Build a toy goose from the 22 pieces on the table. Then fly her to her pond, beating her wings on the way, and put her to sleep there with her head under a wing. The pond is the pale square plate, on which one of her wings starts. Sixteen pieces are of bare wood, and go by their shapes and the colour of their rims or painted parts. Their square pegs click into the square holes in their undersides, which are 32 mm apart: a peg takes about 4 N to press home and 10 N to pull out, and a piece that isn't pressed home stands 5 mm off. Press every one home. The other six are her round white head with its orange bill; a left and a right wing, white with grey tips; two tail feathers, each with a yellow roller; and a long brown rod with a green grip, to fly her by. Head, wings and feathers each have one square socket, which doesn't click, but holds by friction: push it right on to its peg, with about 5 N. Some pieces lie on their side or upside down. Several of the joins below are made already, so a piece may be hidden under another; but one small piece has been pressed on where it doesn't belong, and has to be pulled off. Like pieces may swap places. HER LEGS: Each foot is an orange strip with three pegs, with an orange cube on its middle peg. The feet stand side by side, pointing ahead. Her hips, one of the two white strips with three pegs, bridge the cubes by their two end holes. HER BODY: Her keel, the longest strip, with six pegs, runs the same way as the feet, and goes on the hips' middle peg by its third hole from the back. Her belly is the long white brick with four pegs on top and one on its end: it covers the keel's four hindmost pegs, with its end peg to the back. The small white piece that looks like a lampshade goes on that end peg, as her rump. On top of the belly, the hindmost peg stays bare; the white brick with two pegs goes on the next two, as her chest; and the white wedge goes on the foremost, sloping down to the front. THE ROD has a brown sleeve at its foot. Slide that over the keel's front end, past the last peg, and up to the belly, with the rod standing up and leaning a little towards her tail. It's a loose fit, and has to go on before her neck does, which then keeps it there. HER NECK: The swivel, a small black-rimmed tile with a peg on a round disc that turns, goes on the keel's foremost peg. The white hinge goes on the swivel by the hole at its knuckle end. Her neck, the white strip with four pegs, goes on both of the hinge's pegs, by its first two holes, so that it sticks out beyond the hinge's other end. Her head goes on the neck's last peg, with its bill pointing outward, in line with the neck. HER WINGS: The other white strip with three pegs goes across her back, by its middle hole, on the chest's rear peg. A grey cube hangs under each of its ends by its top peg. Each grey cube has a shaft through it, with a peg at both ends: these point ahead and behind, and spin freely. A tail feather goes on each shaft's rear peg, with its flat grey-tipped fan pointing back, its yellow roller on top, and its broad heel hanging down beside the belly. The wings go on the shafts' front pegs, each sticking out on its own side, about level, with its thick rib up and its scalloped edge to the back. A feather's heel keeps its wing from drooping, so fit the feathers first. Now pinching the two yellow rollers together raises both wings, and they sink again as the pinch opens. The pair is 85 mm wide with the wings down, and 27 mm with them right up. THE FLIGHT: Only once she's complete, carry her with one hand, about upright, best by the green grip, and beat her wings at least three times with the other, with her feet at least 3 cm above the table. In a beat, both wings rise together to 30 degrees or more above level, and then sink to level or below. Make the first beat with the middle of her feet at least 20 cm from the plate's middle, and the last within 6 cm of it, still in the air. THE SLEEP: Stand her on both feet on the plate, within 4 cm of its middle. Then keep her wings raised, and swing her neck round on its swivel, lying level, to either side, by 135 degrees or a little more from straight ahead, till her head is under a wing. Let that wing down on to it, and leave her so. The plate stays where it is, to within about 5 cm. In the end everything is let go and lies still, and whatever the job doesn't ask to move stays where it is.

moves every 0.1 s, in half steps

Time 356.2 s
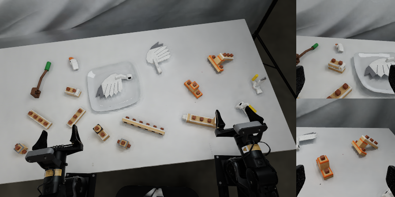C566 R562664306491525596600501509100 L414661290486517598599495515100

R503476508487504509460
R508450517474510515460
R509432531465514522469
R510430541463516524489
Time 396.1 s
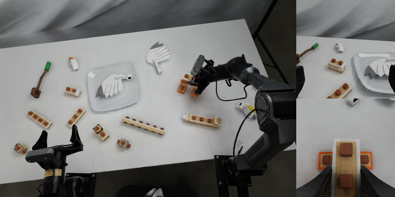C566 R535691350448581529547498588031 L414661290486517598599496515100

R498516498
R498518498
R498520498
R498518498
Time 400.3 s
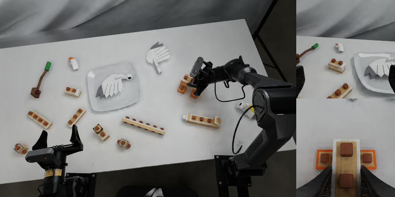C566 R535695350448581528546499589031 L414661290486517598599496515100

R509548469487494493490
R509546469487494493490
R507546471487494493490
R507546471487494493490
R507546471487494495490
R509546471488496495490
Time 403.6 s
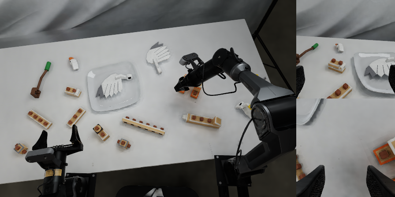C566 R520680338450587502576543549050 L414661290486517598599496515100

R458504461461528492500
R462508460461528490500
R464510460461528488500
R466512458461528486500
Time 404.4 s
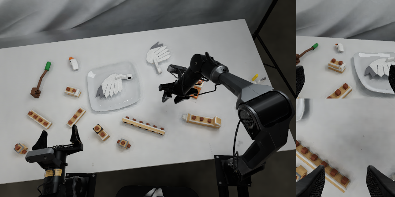C566 R509685325460589479591541503050 L414661290486517598599496515100

R481516454466528476500
R483518454469528475500
R485516454471528473500
R491510469480518480500
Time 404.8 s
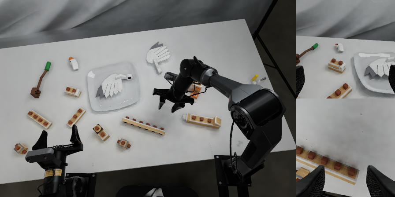C566 R506689319468590470595527483050 L414661290486517598599496515100

R493508471484518480500
R495508473486516480500
R495508473484518480500
R496504479489512487500
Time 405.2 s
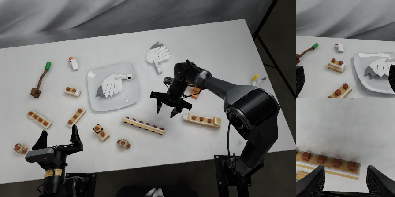C566 R504691315474590465594517472050 L414661290486517598599496515100

R498504484491508489500
R500504486491508489500
R500506482491508487500
R498506482492508485500
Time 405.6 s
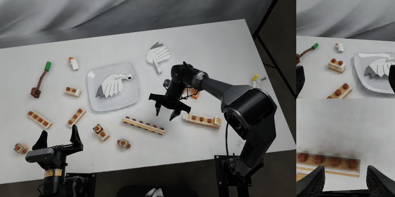C566 R504693312477590462594510467050 L414661290486517598599496515100

R498506482491508487500
R500504486493506489500
R501500492495504493500
R502498496
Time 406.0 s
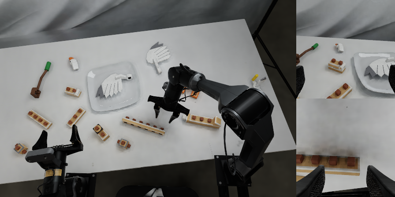C566 R503694310479589460593505463051 L414661290486517598599496515100

hold
hold
hold
hold
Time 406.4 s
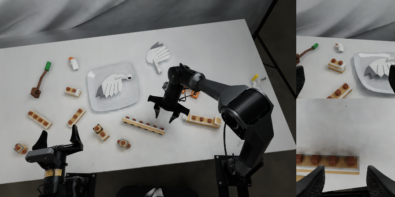C566 R504693310480589460593504463051 L414661290486517598599496515100

hold
hold
hold
hold
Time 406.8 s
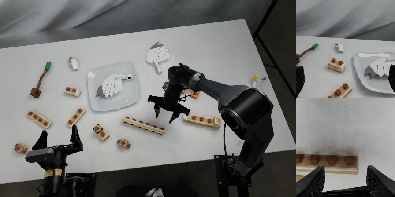C566 R504693310480589460593504463051 L414661290486517598599496515100

R497518488494498497478
R496536477488496497478
R496532479490496497488
R494532477490498499500
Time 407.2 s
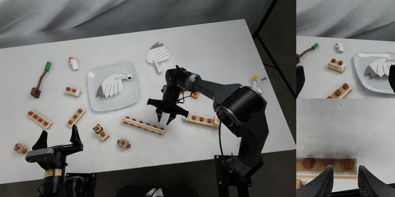C566 R503698308484588455594500465030 L414661290486517598599496515100

R494532477492498499500
R494534477494498499500
R494526485
R493522489
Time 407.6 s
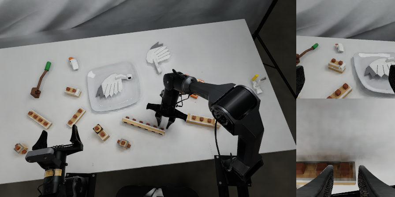C566 R503702305486587452594497466030 L414661290486517598599496515100

R495520491
R495522489
R495522489498502502500
R495522489
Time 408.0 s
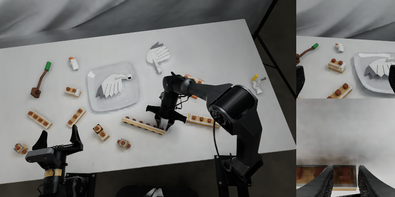C566 R502704304486586452594497466030 L414661290486517598599496515100

R495520489
R495516491
R496512496
R498508498
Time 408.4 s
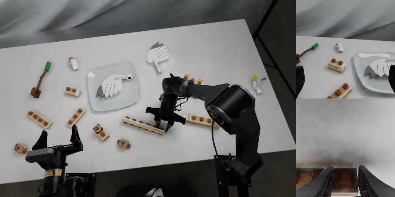C566 R502706303486586451594496466030 L414661290486517598599496515100

R498506498
R498506498
R498506498
R498504498
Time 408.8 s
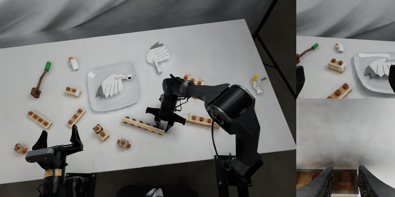C566 R502707302485586451594497466030 L414661290486517598599496515100

R500502500500500500470
R500500500500500500470
R500500500500500500484
R500500500500500500487
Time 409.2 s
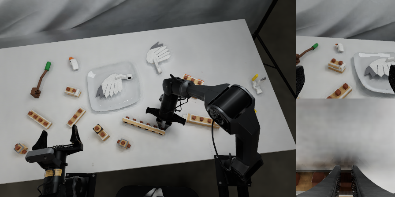C566 R502707302485586451594497466013 L414661290486517598599496515100

R500500500500500500487
R500500500500500500487
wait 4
R500478502
R500458502
R487452511513498509490
R474452521526498519490
R466466533538496524490
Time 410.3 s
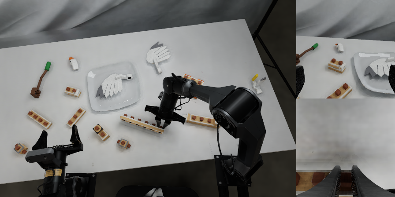C566 R500701304481588457594504466013 L414661290486517598599496515100

R464480538543496527490
R463486542545498527490
R463484544545498527490
R465478549547498527490
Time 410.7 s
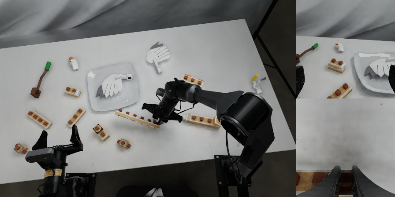C566 R495700309470593477593523471013 L414661290486517598599496515100

R468472551548498525490
R472470553550500523490
R476468554550500521490
R484466553552500518490
